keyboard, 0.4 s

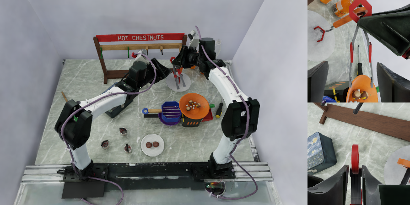R 130 686 660, -61 43 67, 79 41 45, 14. L 72 691 594, 60 21 77, 57 -79 -23, 62. Camera 953, 3 85 52, 100 -3 0

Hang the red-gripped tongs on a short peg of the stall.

R> a8 r4 w7 i2 q3 l1 x14 L> x1
